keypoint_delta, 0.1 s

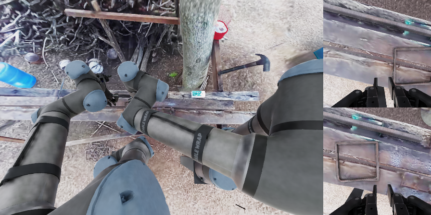R -125 634 278, 1 100 0, 98 -1 22, 24. L -314 631 282, 0 100 -1, 97 0 22, 24. Camera 754, -1 93 38, 100 2 0

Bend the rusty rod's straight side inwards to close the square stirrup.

done
